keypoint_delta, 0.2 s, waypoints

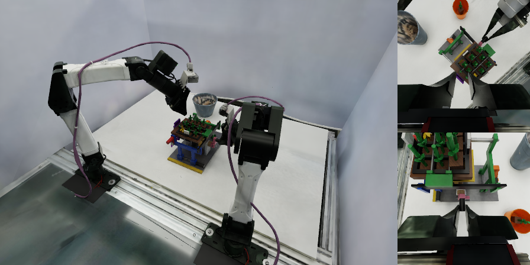R 91 585 662, -76 49 43, 48 -1 88, 15. L -66 464 721, 68 70 21, 30 0 -95, 34. Camera 692, -1 63 77, 100 1 0

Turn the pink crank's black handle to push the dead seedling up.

R497500497506499509491501483 L500500500499500504501500496
